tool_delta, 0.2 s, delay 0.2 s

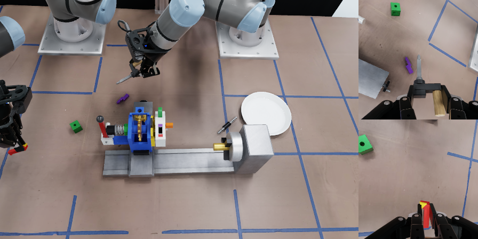R -410 676 285, 13 94 -33, 15 -35 -93, 16. L -106 644 553, -49 86 12, -40 -34 85, 45. Camera 792, 5 87 49, 100 -5 0

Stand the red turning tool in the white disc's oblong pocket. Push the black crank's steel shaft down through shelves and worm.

R514504481492504524484 L521487474501492475460
